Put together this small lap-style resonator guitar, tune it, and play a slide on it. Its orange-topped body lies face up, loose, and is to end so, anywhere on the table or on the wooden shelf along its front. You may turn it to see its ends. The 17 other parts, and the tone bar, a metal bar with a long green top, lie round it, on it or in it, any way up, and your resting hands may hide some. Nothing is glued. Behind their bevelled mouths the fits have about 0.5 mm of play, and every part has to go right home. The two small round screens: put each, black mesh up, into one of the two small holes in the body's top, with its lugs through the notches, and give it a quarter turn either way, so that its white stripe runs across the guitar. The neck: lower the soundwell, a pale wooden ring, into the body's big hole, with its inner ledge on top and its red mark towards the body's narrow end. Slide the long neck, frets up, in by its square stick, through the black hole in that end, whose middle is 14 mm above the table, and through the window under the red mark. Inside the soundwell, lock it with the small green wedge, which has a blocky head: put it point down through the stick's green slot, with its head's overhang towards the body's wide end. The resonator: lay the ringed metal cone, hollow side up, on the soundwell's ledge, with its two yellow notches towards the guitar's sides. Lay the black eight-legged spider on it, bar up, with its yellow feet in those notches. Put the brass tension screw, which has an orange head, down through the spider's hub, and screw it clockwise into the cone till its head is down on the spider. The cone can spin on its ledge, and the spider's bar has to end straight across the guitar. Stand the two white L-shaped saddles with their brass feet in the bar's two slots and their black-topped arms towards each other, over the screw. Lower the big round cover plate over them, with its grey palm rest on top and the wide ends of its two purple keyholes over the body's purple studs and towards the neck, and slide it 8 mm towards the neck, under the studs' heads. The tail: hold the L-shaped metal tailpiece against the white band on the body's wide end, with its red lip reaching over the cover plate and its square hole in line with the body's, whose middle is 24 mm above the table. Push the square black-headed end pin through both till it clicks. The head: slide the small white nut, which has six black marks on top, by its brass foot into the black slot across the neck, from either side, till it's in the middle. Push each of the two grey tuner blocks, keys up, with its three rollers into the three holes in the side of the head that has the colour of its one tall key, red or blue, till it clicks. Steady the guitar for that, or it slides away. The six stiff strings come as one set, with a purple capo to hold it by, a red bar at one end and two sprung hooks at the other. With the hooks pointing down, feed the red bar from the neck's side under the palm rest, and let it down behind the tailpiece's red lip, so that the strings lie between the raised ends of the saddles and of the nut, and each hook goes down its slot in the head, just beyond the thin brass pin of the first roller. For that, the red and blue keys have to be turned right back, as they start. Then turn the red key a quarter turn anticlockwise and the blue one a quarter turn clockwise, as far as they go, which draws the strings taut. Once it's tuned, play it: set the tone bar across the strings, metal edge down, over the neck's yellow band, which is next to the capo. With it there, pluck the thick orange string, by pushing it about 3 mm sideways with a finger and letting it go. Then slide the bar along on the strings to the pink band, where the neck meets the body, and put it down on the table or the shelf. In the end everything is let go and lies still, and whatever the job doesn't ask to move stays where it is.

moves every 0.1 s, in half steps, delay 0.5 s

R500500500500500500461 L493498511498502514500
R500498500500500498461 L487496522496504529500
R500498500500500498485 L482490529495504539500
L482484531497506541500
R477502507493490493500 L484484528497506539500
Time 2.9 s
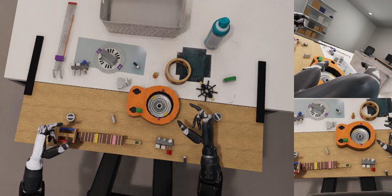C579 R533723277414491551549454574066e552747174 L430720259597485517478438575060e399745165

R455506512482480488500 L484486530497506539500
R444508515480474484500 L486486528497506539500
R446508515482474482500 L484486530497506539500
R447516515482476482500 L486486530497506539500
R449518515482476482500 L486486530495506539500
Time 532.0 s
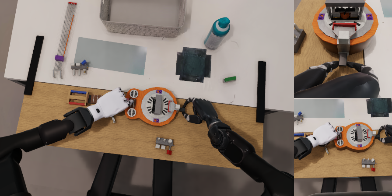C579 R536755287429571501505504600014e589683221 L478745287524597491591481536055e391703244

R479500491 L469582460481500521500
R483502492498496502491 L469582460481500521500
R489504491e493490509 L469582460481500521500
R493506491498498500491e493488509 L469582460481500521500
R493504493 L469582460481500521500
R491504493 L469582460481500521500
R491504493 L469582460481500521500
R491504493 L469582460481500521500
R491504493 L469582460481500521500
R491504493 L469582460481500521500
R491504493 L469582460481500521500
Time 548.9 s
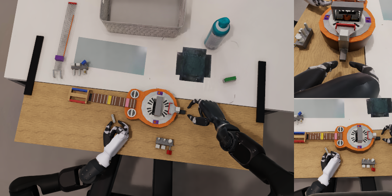C579 R540751284427568500502503600023e591675221 L470755273475549583596500529024e395737211

Le503506494
Le503504492
hold
hold
hold
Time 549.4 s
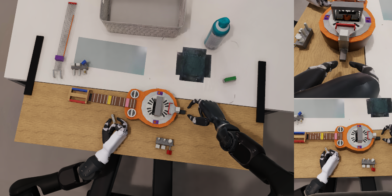C579 R540751284427568500502503600023e591675221 L469757275474549583596501529024e395738210

L500500500502498500476
L500500500500500500476
hold
hold
hold
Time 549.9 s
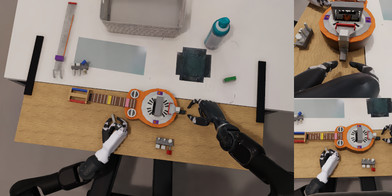C579 R540751284427568500502503600023e591675221 L469756276474549583596499530024e395738209

L500492500
L500484500
L500464500
L498446502
L499456504
L499478504
L498496502
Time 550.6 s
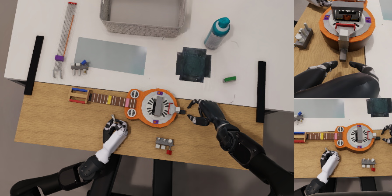C579 R540751284427568500502503600023e591675221 L469756275475550583596500529007e395739209

hold
hold
hold
hold
hold
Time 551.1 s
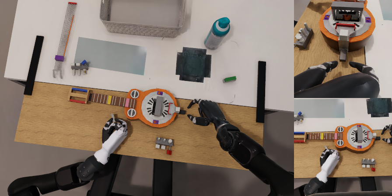C579 R540751284427568500502503600023e591675221 L470749275475550583596499529007e394737211

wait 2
R506470499502494498534
R510442501503488494534
R511446505503492496519
R499440508505486489505
R488434502503478479500
R487442506504482483500
R471440510506482485500
R460446503503476479500
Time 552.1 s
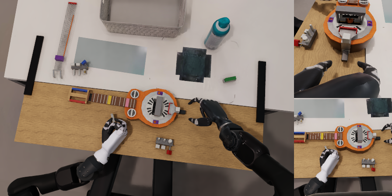C579 R541745284429570497498503600053e591671220 L469749275475550583596499529007e394737211

R464456503504482485500
R448464507506480485500e473474522
R436478502505476479500
R439486500502480486500
R432486501502478488500 L488482502500506498496
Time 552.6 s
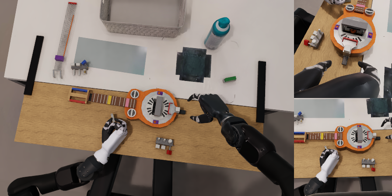C579 R539734284440579488483503599055e590660221 L469749275475550583596499529007e394737211

R428494501503476479500 L476466505500512498496
R443498499502482484500 L477468507502510500496
R433496499502478486500 L463480511506516501496
R431502499503474479500 L451490510506526499496
R443502499502480484500e432474533 L451496510504518503496
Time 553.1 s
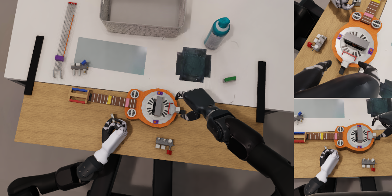C579 R527728284454587481468503595055e583653227 L469749275475550583596499529007e393736211

R433506499502478484500e422476534 L444502515505518505496e452470474
R430512501505476479500 L449500513504526499496e456472470
R442510502504480483500 L449500511504516499496
R451524496502480486500 L449508513503512504496
R468534500502484484500 L461504509502518500496e482488482
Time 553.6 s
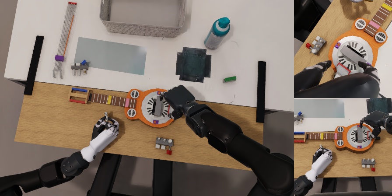C579 R514728283471593476453508588055e571649234 L461744276489549586599498514007e382728212

R471540498500484484500e438506520 L461502513504518501496e487496479
R473534493498486488500e446504515 L464502515502508502496
R481528496501490492500 L475508511500506502496
R486520502501494496500 L487504512
R492520501 L490502513500504500496e510520487
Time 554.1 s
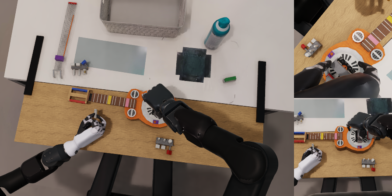C579 R502731284487596476441512580055e556647240 L452744278505547588600497496007e373721209

R496520499 L494496513e516526484
R496520497500498498500e478504505 L493500511502502498496
R496520499502496498500e474500505 L497506506
R494518499 L497504506
R492508501 L497500506500502500496e513520490
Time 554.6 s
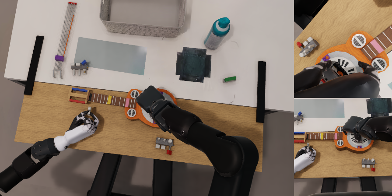C579 R499738283497597475436518575055e547649243 L446745281512546588599498487007e371720207

R494504501 Le513520488
R496502499
R496502499 L501506496
R496502499 L503506496
R496502499
